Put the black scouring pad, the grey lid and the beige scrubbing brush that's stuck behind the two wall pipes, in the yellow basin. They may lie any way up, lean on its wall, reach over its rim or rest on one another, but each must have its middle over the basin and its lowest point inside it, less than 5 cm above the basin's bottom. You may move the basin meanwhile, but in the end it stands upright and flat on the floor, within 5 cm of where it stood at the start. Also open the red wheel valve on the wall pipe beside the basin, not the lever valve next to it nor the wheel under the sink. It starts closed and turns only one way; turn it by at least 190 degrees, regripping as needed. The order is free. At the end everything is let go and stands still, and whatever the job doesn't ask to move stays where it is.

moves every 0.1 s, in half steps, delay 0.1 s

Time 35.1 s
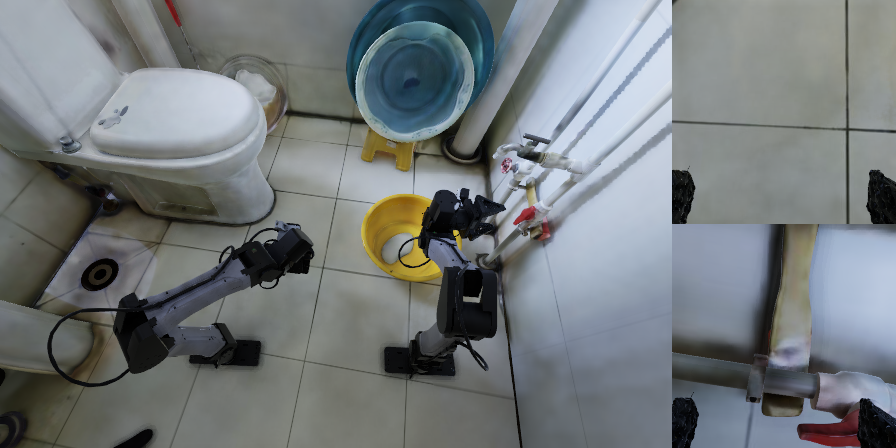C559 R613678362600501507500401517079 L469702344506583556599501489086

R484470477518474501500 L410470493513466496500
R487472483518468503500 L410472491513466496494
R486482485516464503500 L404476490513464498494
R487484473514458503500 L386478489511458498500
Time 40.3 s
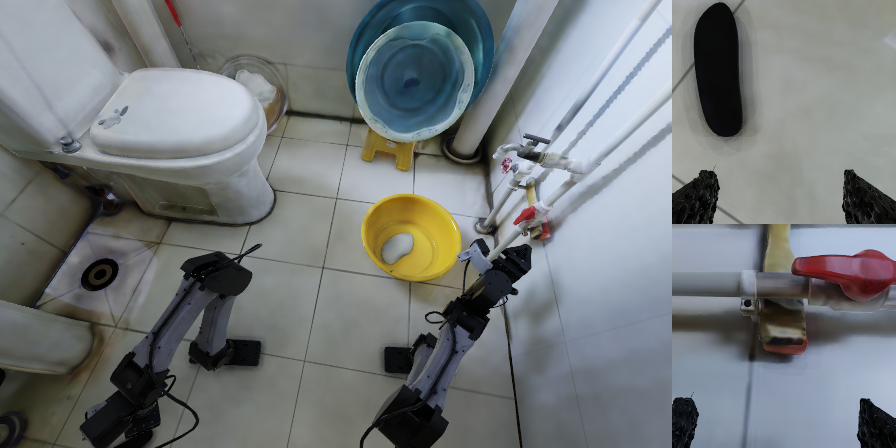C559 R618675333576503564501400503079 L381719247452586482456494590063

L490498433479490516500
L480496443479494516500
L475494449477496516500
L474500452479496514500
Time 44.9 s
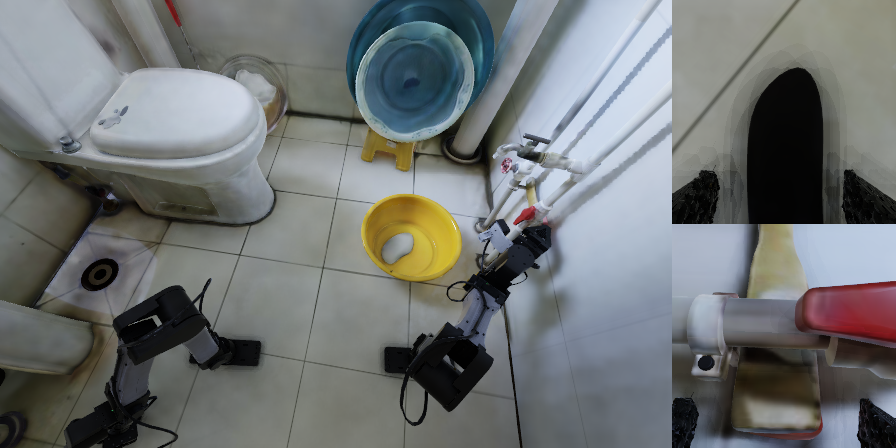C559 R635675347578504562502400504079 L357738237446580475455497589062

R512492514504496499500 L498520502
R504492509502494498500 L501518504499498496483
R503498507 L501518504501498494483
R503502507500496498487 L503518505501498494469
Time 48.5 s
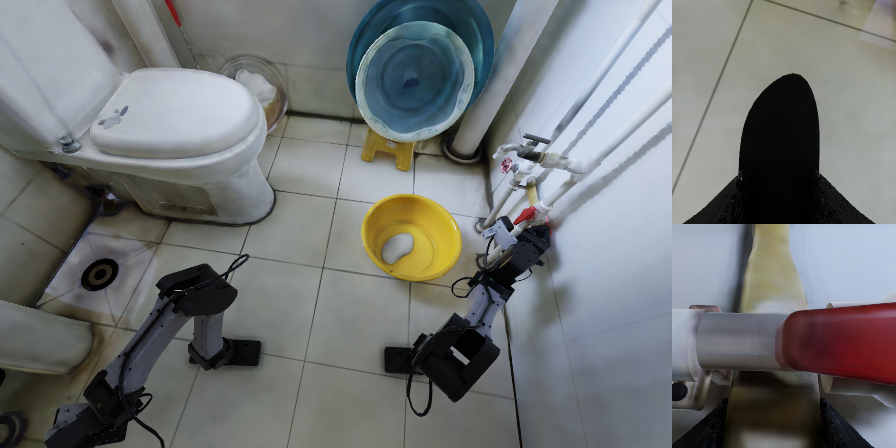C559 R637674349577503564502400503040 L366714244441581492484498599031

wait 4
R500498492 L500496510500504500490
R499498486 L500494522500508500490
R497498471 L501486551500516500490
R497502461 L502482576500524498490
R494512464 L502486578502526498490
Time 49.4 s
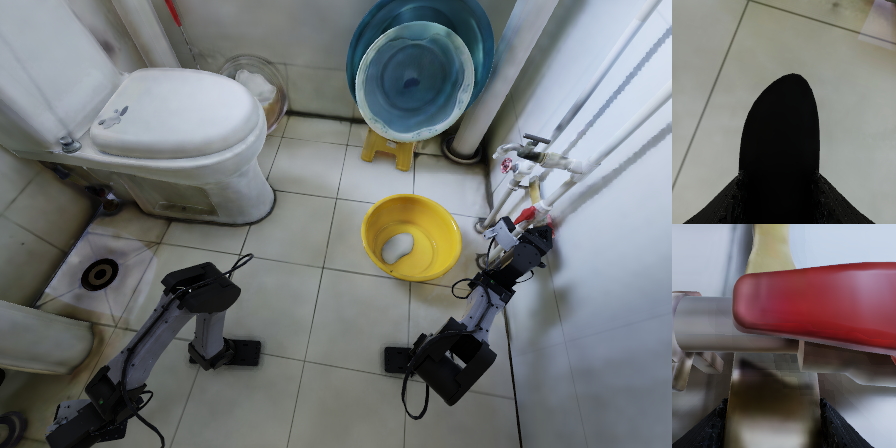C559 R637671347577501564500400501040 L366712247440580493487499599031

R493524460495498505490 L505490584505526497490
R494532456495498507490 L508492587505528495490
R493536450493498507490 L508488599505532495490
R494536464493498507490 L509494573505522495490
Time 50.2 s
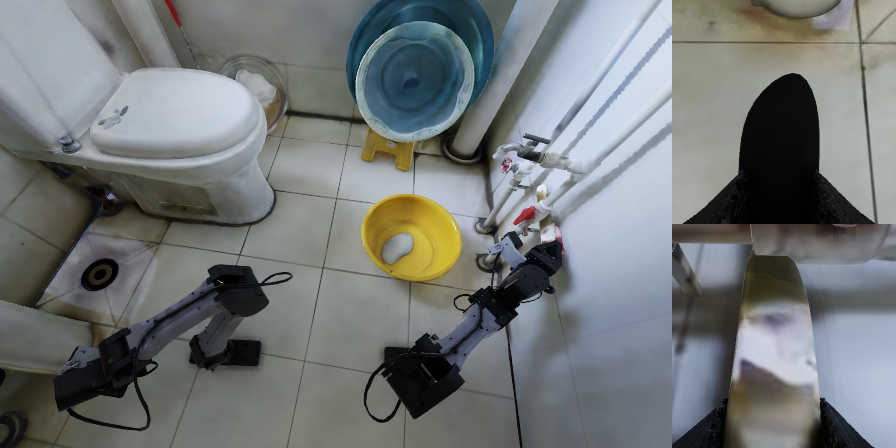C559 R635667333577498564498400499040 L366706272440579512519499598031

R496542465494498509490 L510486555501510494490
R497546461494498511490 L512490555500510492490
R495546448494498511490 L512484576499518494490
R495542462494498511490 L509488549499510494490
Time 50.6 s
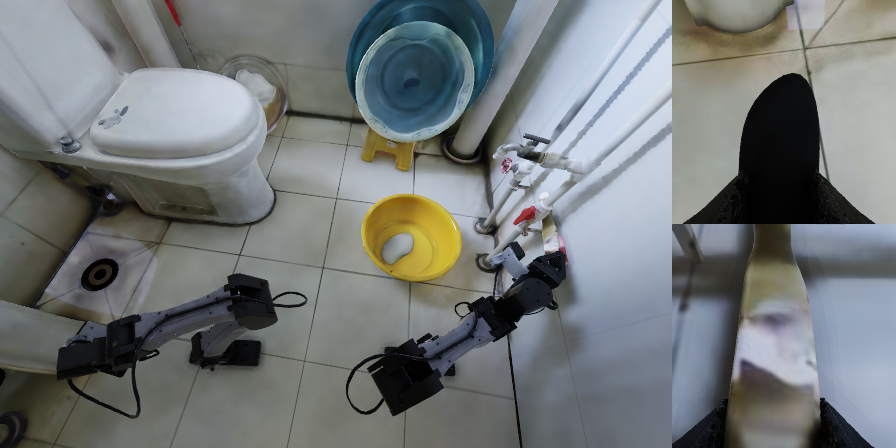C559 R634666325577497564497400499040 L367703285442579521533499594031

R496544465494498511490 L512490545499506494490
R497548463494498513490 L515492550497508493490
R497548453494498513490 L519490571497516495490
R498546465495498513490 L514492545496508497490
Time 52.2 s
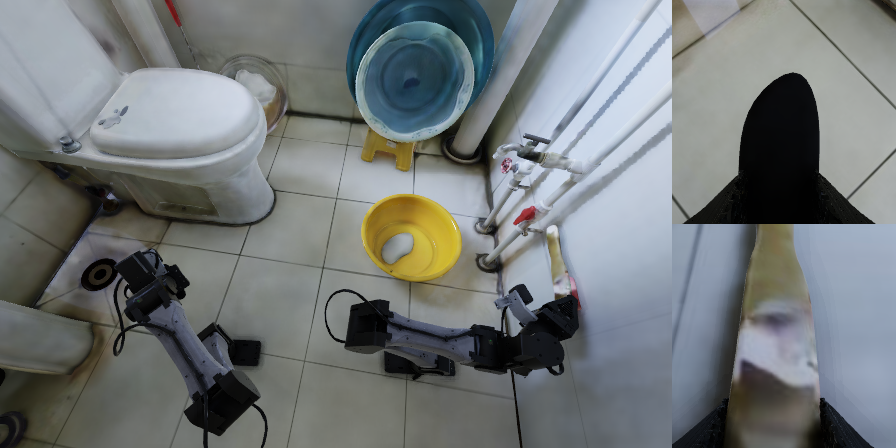C559 R630666300577497563495400501040 L387699324464580548577496564031

R482538487499496526490 L530498522497502506490
R472532495499496528490 L537498521499502506490
R464526497496496532490 L557498533499512506490
R469528502498494530490 L536498523499504506490
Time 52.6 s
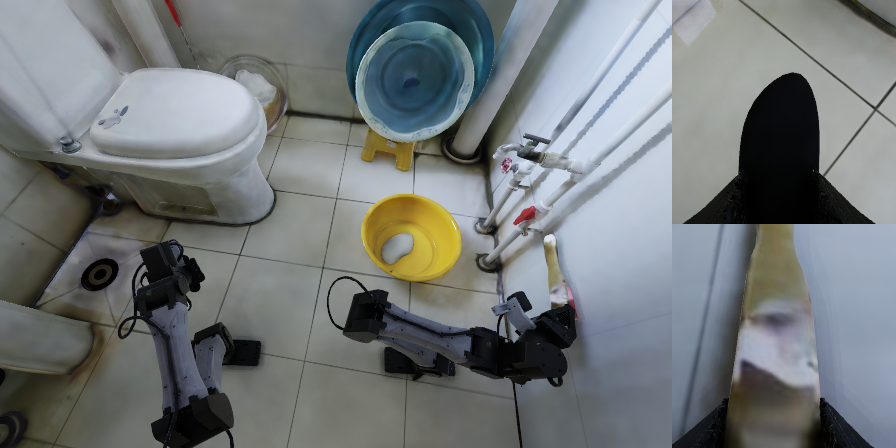C559 R627668295579505561504400503040 L400700331473581553586496550031

R468538508499494536490 L534496516501502506490
R465546514499492540490 L540494516501504506490
R459546515498494544490 L559496521501512506490
R465540512499494536490 L540496516501504506490
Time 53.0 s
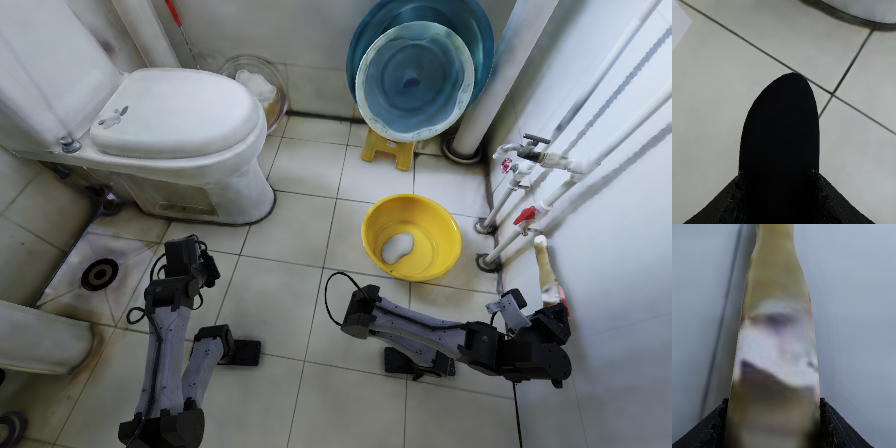C559 R622667296578514561513401506040 L411699334481580556592496538031

R467544514499494536490 L538496515500502508490
R471548515501494539490 L544494514502504509490
R468542516499494540490 L562494518502512509490
R475538516500494535490 L542494516503504507490
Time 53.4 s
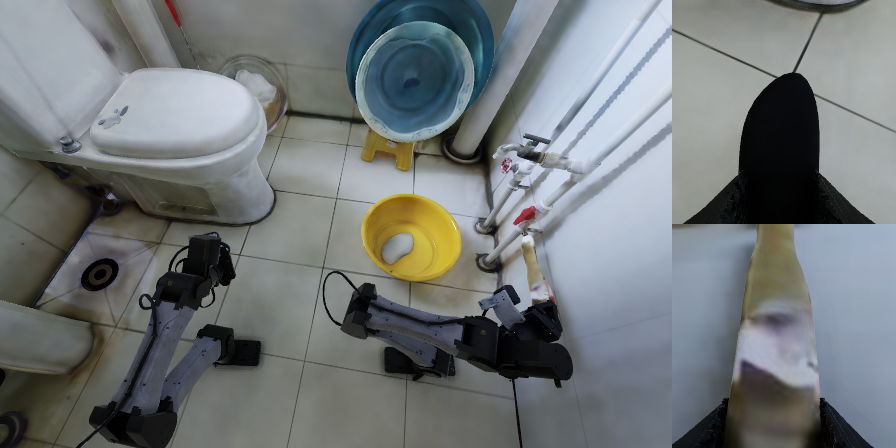C559 R618669297575523562523403508040 L421700336487581558596496527031

R478542518499492536490 L539494518505502507490
R478546520501492539490 L547492519507506507490
R478542522499492538490 L565492522507514507490
R481536517500494533490 L549490523509508508490
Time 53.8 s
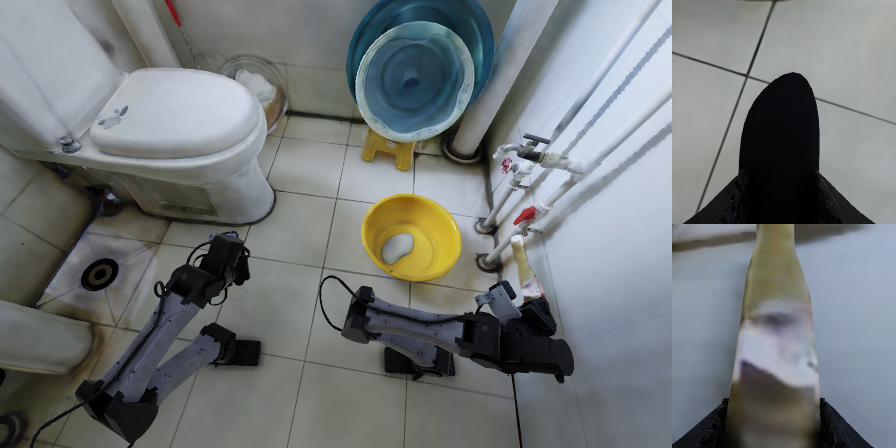C559 R614670300571533562534406511040 L434700337496582557599497513031

R483536515500494531490 L549488530511506506490
R483536513500494533490 L559486533513510505490
R483534517500492533490 L576480539516516501490
R485530515501492529490 L562480538516510499490
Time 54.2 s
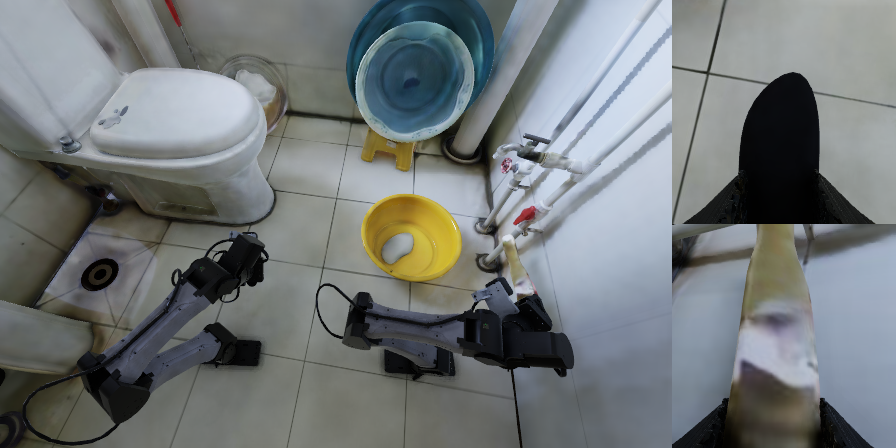C559 R612672302567540563541410514040 L444702337500584554600499500031

R483530515501494529490 L564480538516510499490
R483530517502494531490 L572482538516512499490
R480530519502494533490 L588482539516518499490
R485528515502494531490 L570484538516514499490
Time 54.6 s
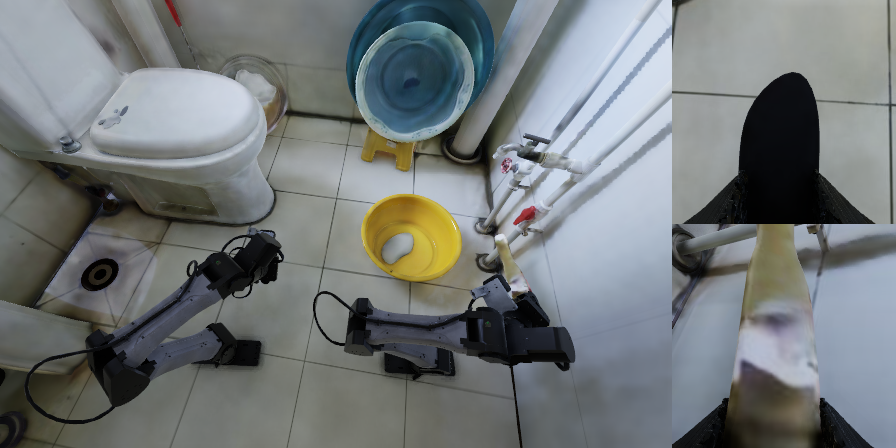C559 R610672303563544563545412516040 L453701338506584554599499490031

R483528513502496531490 L572482538517514497490
R483528515502496531490 L581482537517518497490
R480528519502494531490 L597484536514526499490
R483528515503496529490 L582486532513522498490
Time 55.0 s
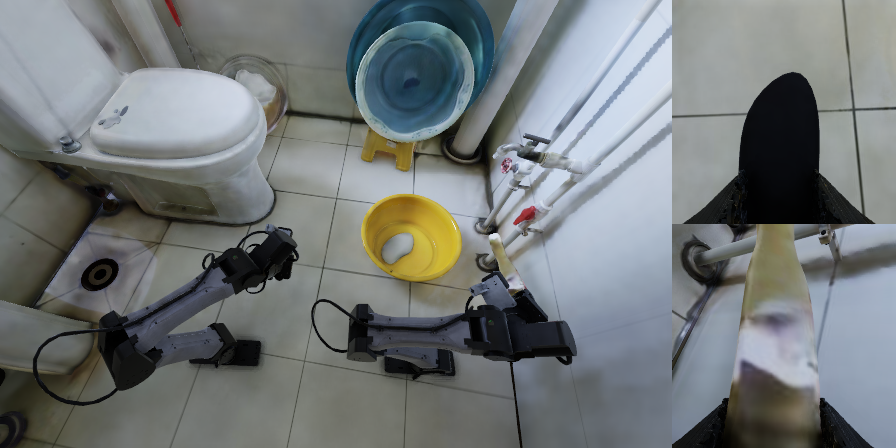C559 R608673305558550564551416519040 L465701341513583554598499478031

R483528513502496531490 L584488530513524496490
R483528513502496531490 L590488529511526496490
R481526517502496533490 L607490528511530496490
R483526515502496531490 L589490525511524496490
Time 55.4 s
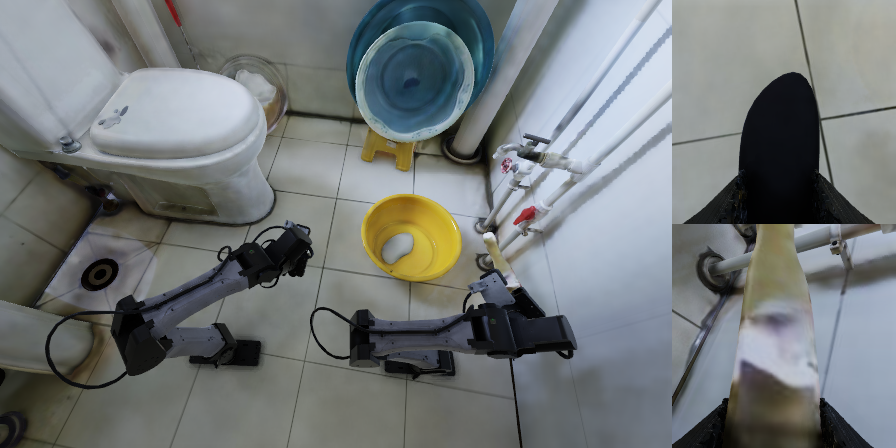C559 R607674306555553564555419520040 L474701343519582553595499468031

R481526515500496531490 L589490523511526496490
R481526515500496531490 L593490525511528496490
R479526516500496533490 L609492526509532496490
R481526515500496531490 L591494523509526496490
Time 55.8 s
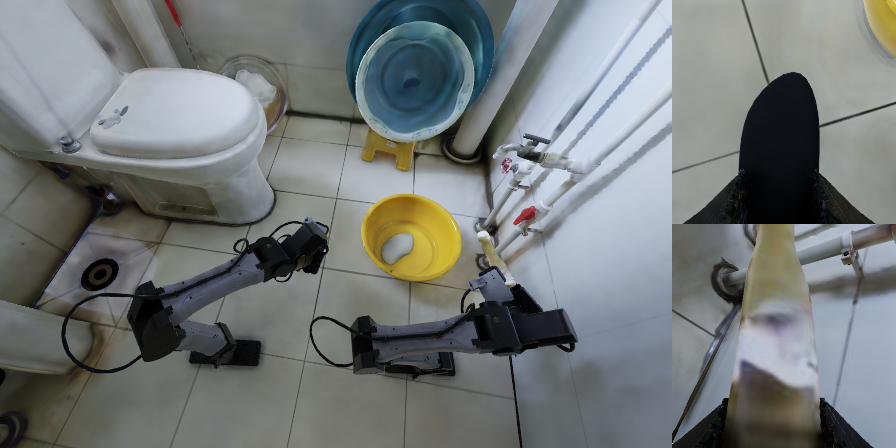C559 R605675308550557565560423522040 L488701346527582550589499454031

R486524510501498527490 L592494519509528496490
R489524506502498523490 L596494520509528496490
R489520504502498521490 L612494523509532494490
R491520506503498519490 L592498517509526496490
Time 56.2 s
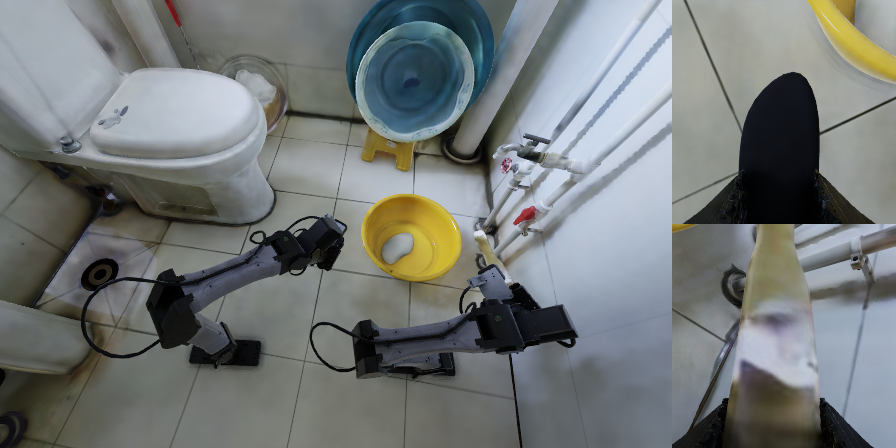C559 R604676309547560565563426522040 L500701348534582546582499443031

R491518506503498519490 L593500515509528496490
R493516507501498514490 L597498516509530496490
R491510506502498511490 L612498521509534496490
R493504505501498504490 L593502515507528495490
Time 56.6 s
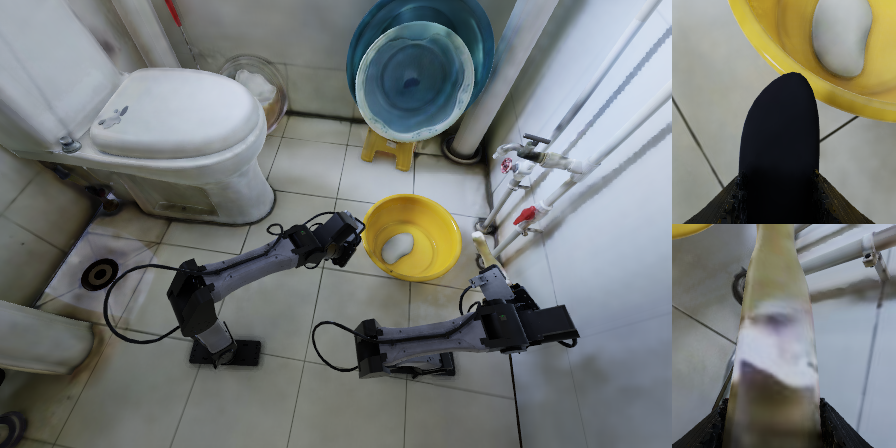C559 R604678309543563565568430522040 L511700350540581542573498432031

R495502503 L591506515507526495490
L595508516507526497490
L609510518507530497490
L585514512504524499490
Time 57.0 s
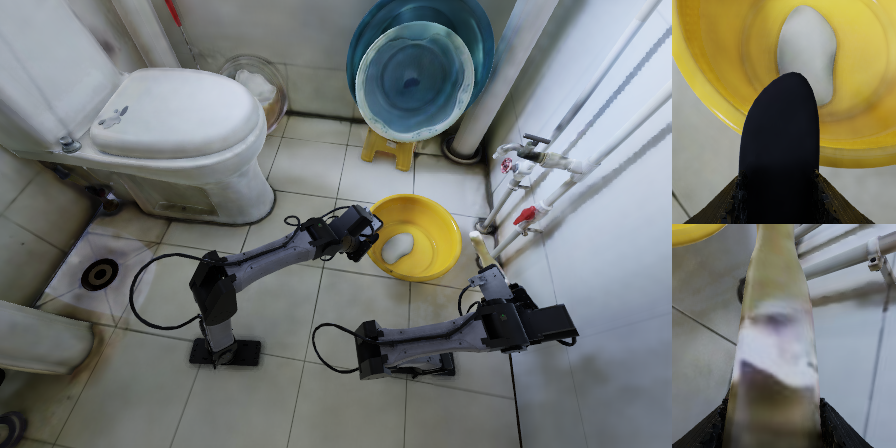C559 R603678310542563565569431522040 L524700353547580537564498423031

L577526512504520501490
L576532518502516502490
L591536527502516502490
L566540514501512506490
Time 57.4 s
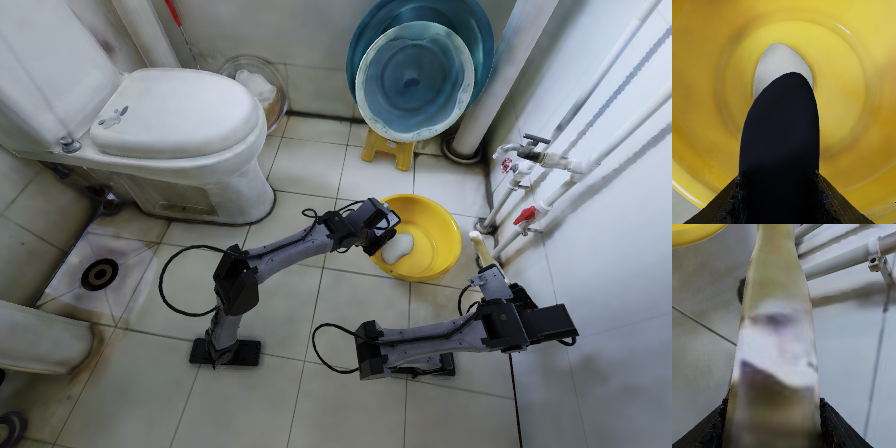C559 R603678310542563565569431522040 L534700357552578534558497418031

L557552513500508508490
L556560515499506508490
L572566528499504506490
L554564518499502506490
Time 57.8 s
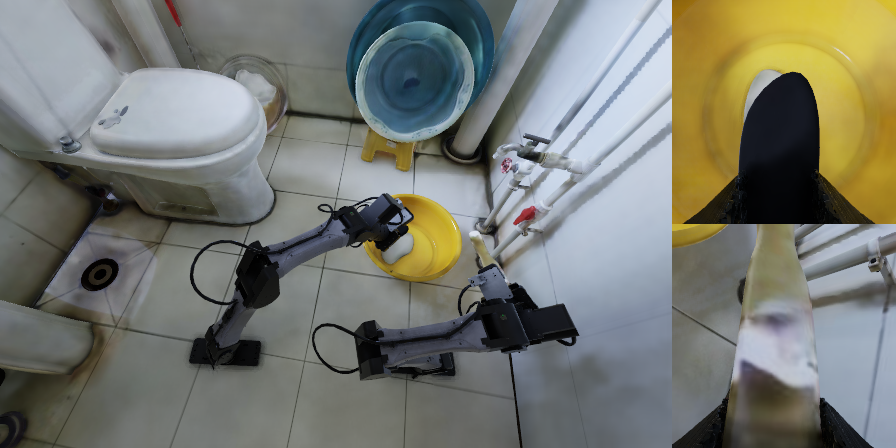C559 R603678310542563565569431522040 L546703362554577533554498416031

L543576512499502508490
L541584510499502508490
L556590519
L544582512
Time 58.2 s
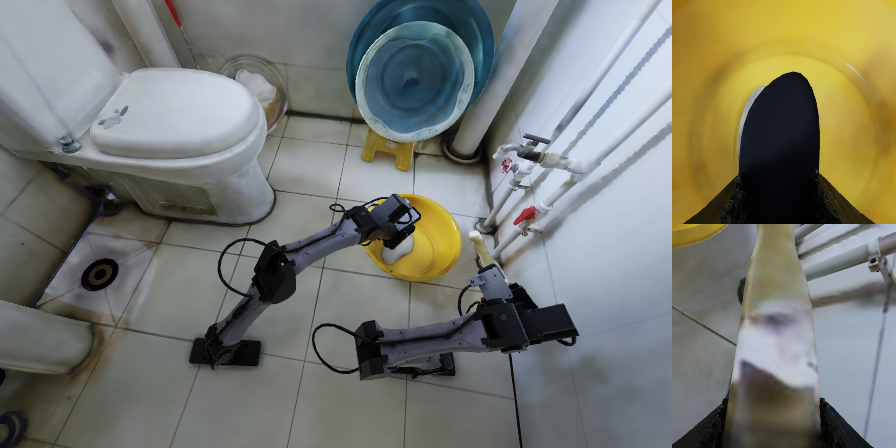C559 R603678310542563565569431522040 L552709366554578532554497416031

L537592507501502506490
L534588504
L539584507
L541578510
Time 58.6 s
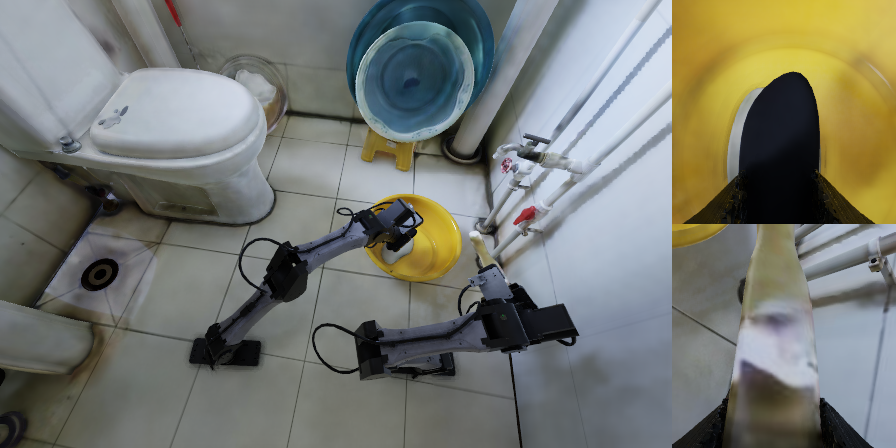C559 R603678310542563565569431522040 L556721369552580531554498416031

L537570507
L533556506505502497490
L532546504507502495490
L530542504507502495490
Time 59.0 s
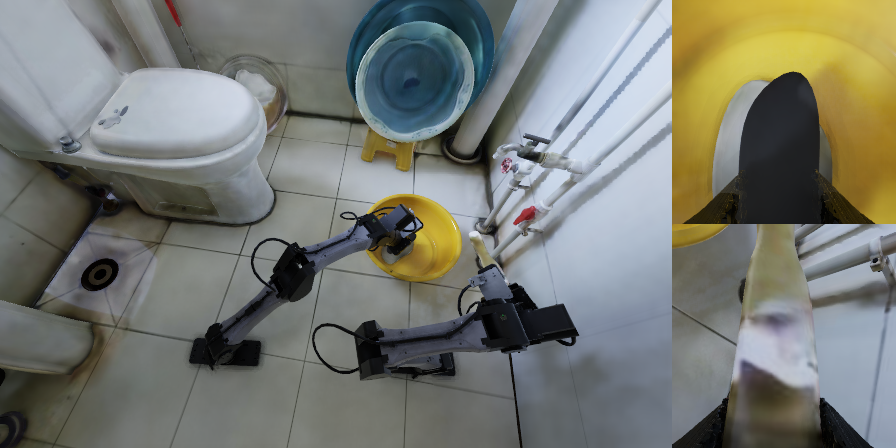C559 R603678310542563565569431522040 L558729370550581530554498416031

L528542503507502497490
L526550501
L522552500
L523550498
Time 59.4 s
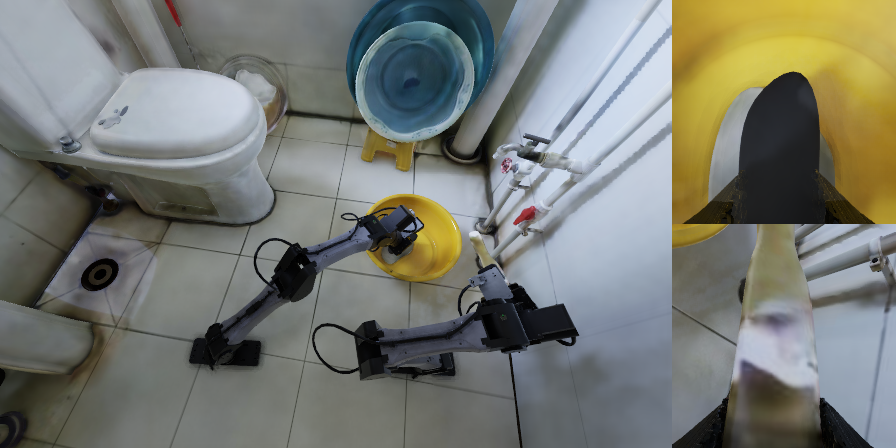C559 R603678310542563565569431522039 L559731370551580531554498416031

L522542500
L522536500505502497490
L521538498
L519542497504502501524
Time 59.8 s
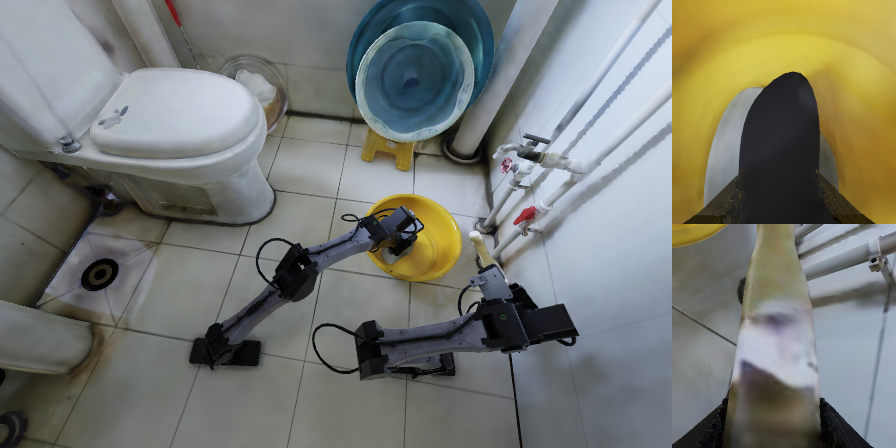C559 R603678310542563565569431522039 L560732371552580531554498416031

L517542497504502501524
L517540497504502499517
L519536497
L515534497
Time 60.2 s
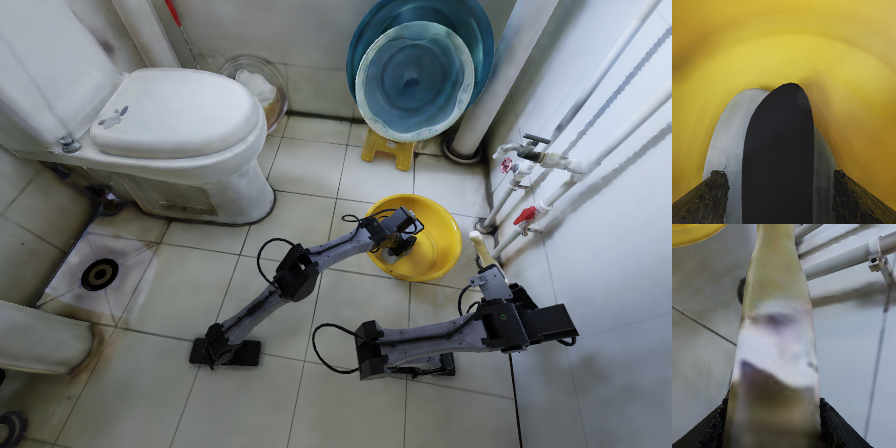C559 R603678310542563565569431522039 L561733371553579531554498416053

L505534495
L499524496
L496508501
L495498503
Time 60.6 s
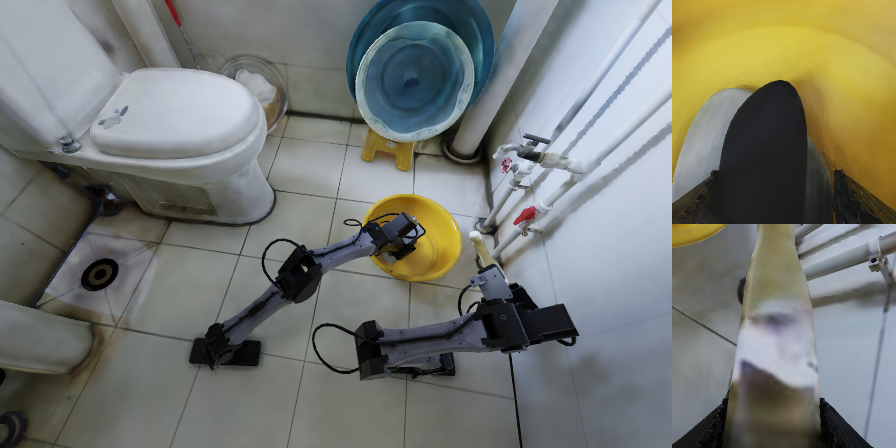C559 R603678310542563565569431522039 L563738370553579531552498415053

L495498503
L495498503
L495498503
L495498503
L495498503
L496498501
L496498501
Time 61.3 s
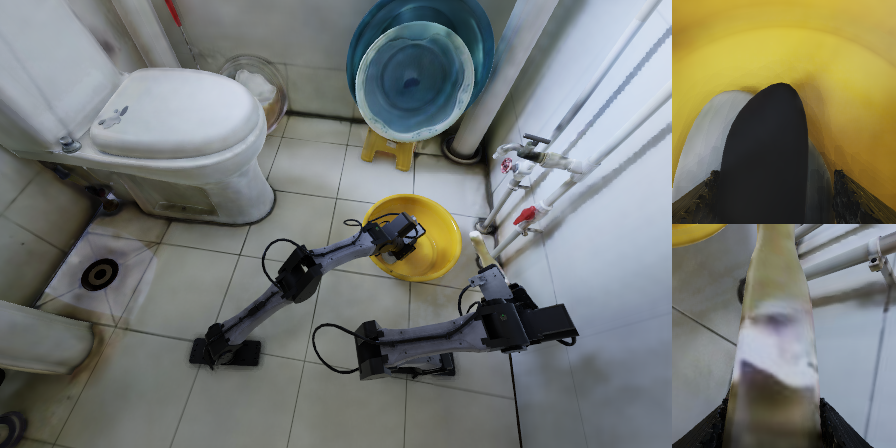C559 R603678310542563565569431522039 L563738370553579531552498415053

L496498501
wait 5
R497502504499498504490 L498486498
R495506507499496508490 L496476497
R487514516495494517490 L493446495500500498500
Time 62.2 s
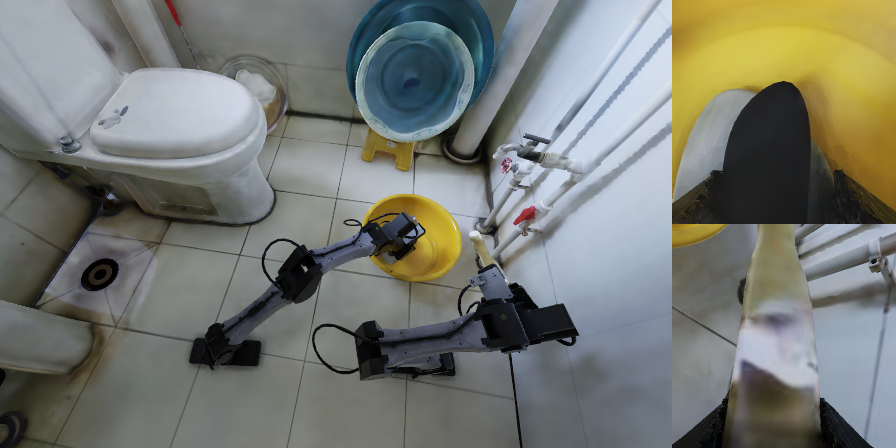C559 R603678310542563565569431523039 L562738370553579531553498415053

R481520523491494527490 L491416494503498494500
R487520516489498524490 L493416495503500494500
R485522515486500530490 L483392491505500493500
R478522518483502536490 L474378485506500491500
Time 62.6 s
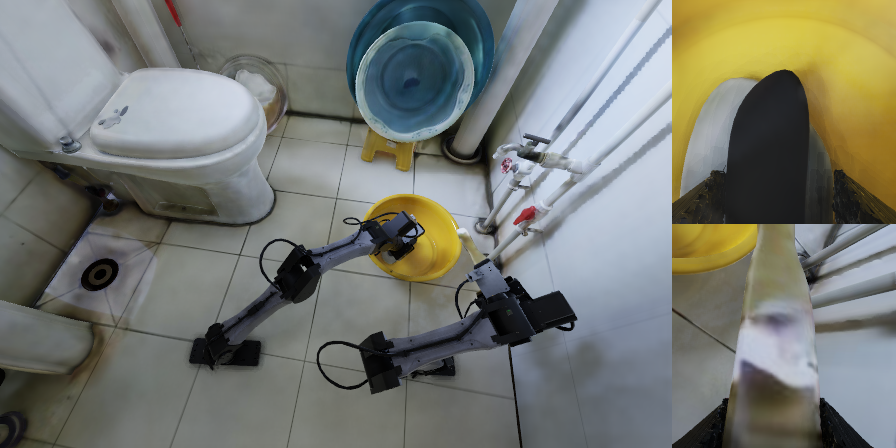C559 R600681315530568567573438530039 L560735369551581530553499415053

R479516516486500530490 L476392485506500491500
R477520516483502536490 L471388482506500491500
R474522518481502537490 L465394479503500493500
R477516514482500531490 L469418480
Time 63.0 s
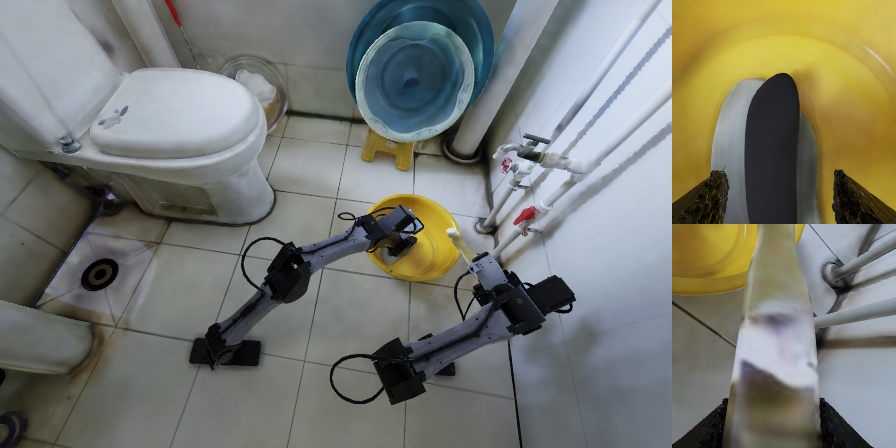C559 R598685320517576563580452536039 L556724366551580531553499415053

R473516515482498533490 L464414477
R472522517479500539490 L456410472503500494500
R473514513484498532490 L460424474
R471518515481498535490 L460410474503500493500
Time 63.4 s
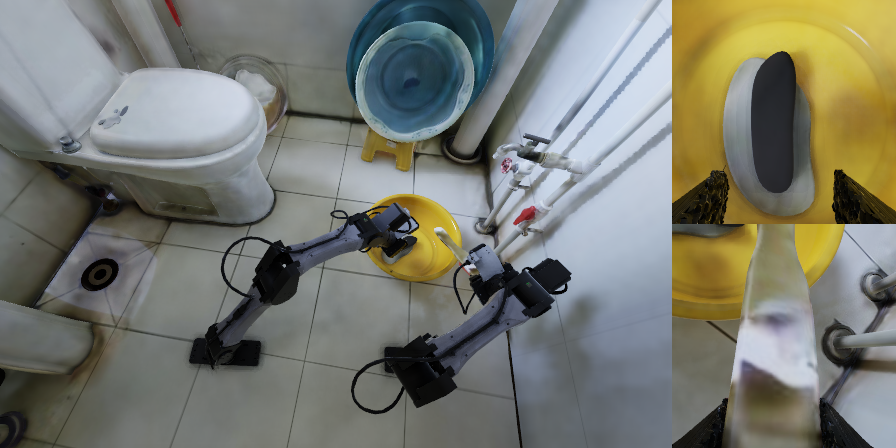C559 R595689325501581558584468543039 L550717362550581530553499415053

R468518518481496537490 L453408471503500493500
R468512516484496534490 L458426474
R463518522482496533490 L455428471503500494500
R456518528481496535490 L451432468503500494500
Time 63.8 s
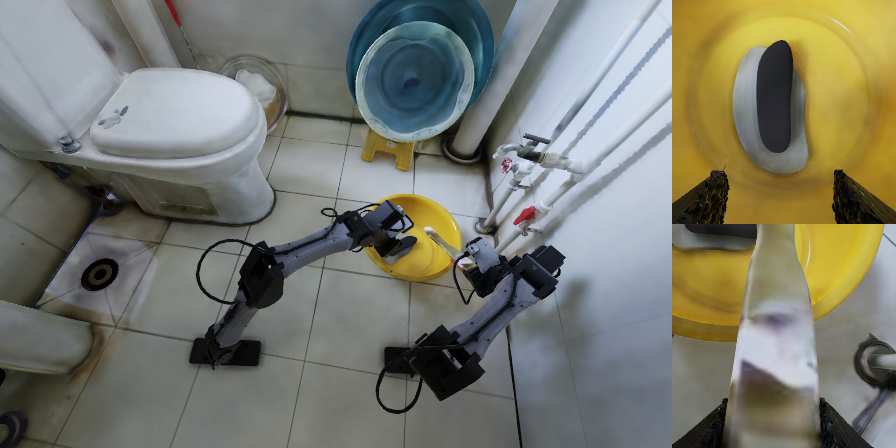C559 R592694329488585552586483548039 L544708359550581530553499415053

R447526545480496531490 L444440463
R447532553477500524490 L447436468503500493500
R459524545483504515490 L460442476506500491500
R471532545483508505490 L467450480503500493500
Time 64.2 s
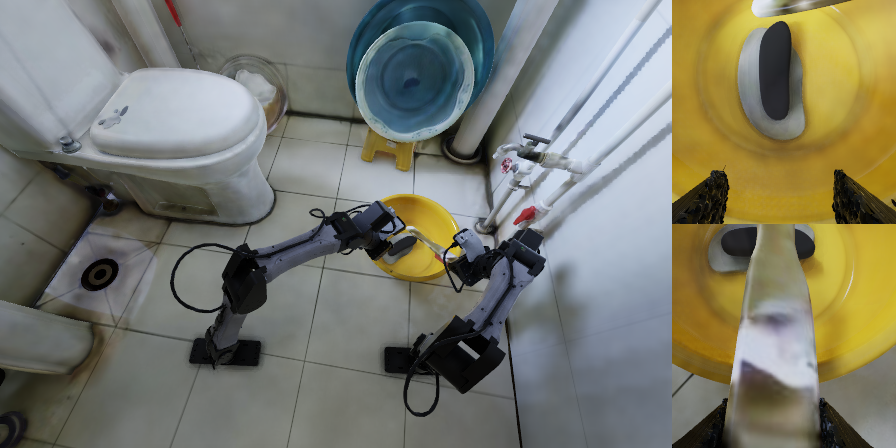C559 R583698337473586543584499554039 L536703354550582530553499415053

R479542549482510497490 L473456481503500493500
R477548549481508494490 L473462483503500493500
R481564545481510494490 L466462477503500493500
R490576541481512492490 L464456477506500491500
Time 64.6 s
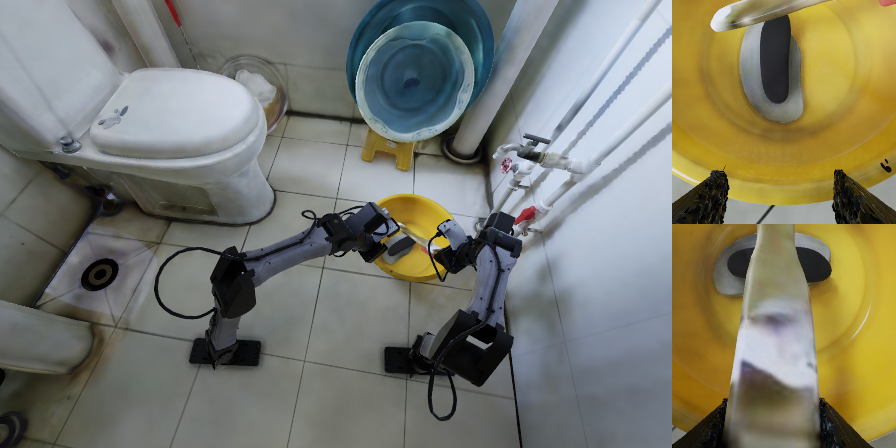C559 R577703345473589537583502555039 L531701351549582529553499415053

R499564528485512493490 L473454481506500491500
R505564519489510494490 L477452483506500489500
R510564514495510493490 L476456485506500491500
R508562510495506495490 L471464482503498493500
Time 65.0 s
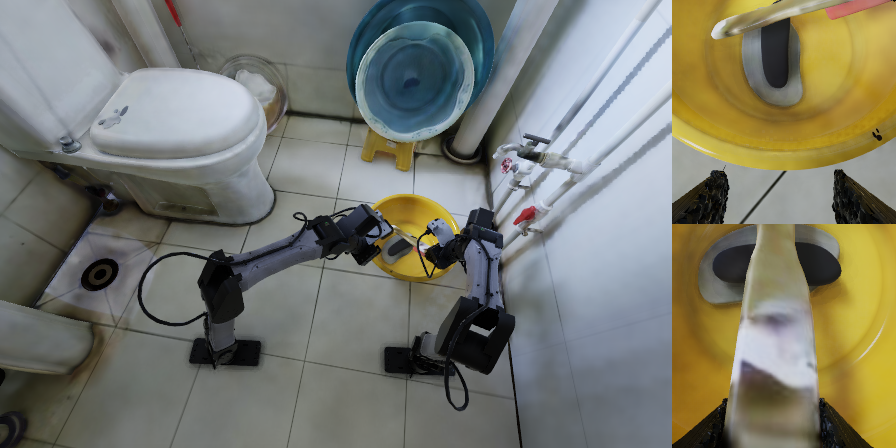C559 R574712349475591533585504553039 L527699348550582530553499415053

R509556506495504495490 L471462482506500491500
R511538508497504495490 L471462482504500491500
R511526504497504495490 L471462482504500491500
R508520501 L475462483506500491500
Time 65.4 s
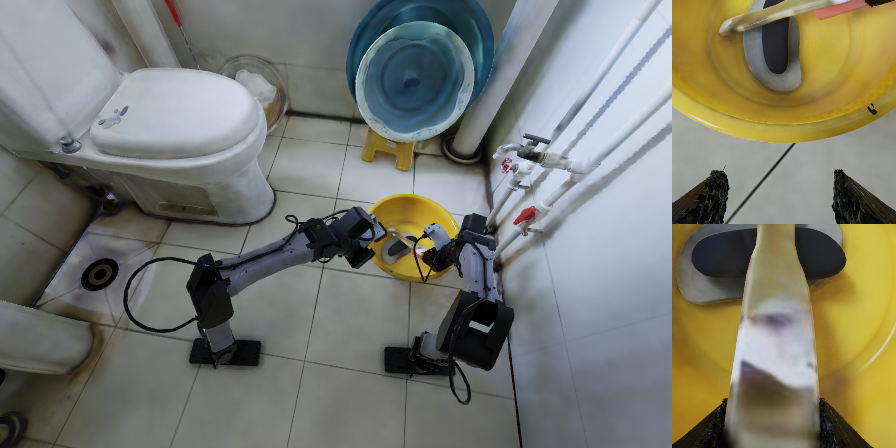C559 R574720351476591533586503551039 L522697345550582530553499415053

R509518498494502497490 L475466481503500493500
R507516495493502497490 L473466481503500493500
R505516493492500499490 L471468482503500493500
R505516493492500499490 L476472485503500494500
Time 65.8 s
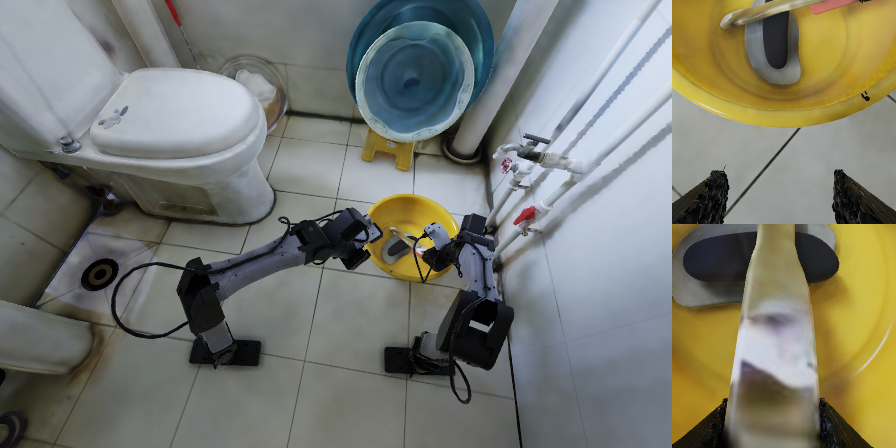C559 R574720351477591535586502551039 L519695343551581530553499415053

R505514493492500499490 L484476489503500494500
R506514491492500499508 L491478492503500494500
R504512491492500499500 L493482495
R504508491493500497514 L491482494
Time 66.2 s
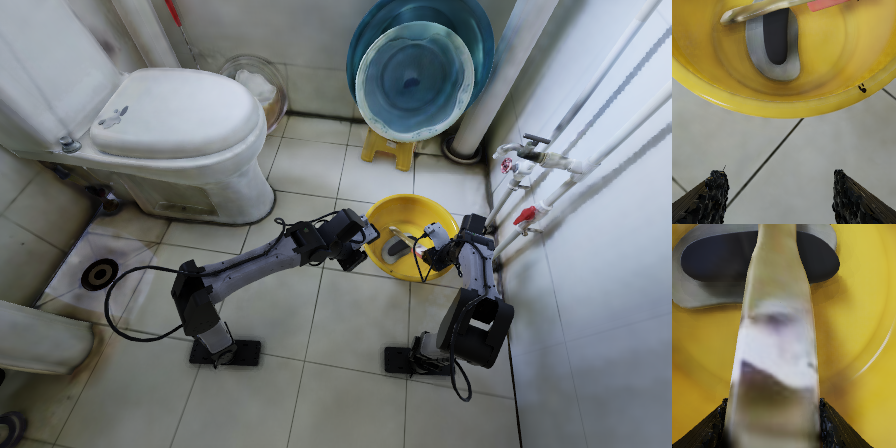C559 R574721352477591534586503551039 L518694342551581530553499415053

R504504491494502497511 L491480496
R504484491496500499514 L494482497
R502470490498500500507 L498486498
R504440489500500500505 L500494498
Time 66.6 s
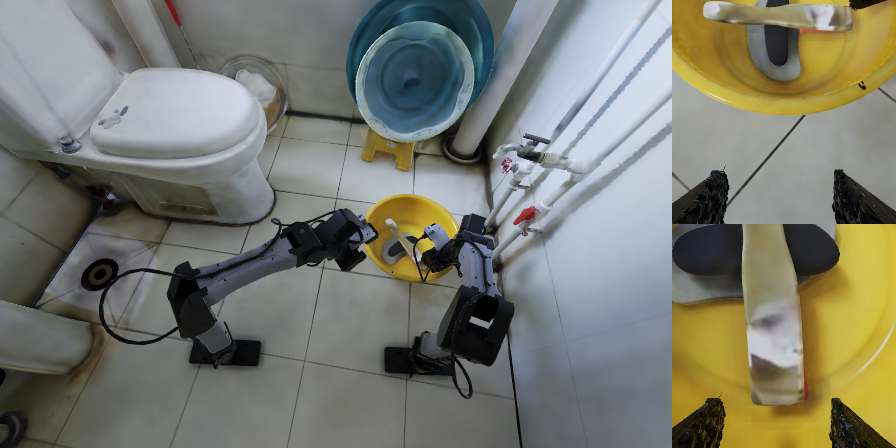C559 R575722351478592532586503551055 L516691342552579531553499415053

R506412487
R504416491
R505414485
R502424478
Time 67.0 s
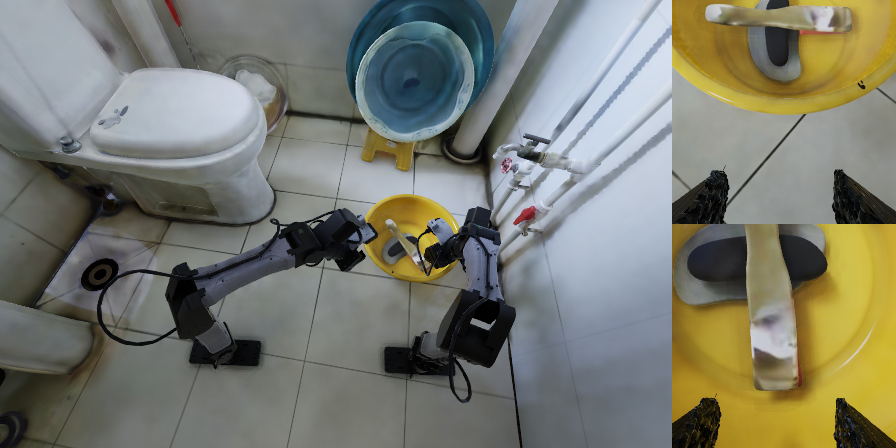C559 R576714351479593531586503551057 L516691341552579531553499415053

R502426478
R502428480
R499436482
R497448483
